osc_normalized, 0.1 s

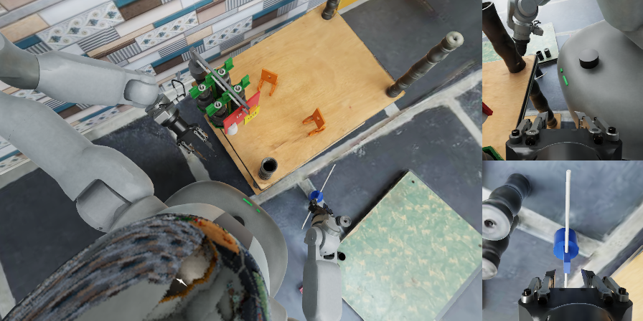R 396 -191 143, 49 11 -86, -21 98 1, 40. L 213 231 385, 3 -75 -66, -95 17 -24, 39. Camera 128 8 1257, 16 14 -98, 67 -75 0

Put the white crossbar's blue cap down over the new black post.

[-0.003, -0.003, 0.005, -0.003, 0.000, 0.005, 0.18, 0.000, 0.000, 0.000, 0.000, 0.000, 0.000, 0.17]
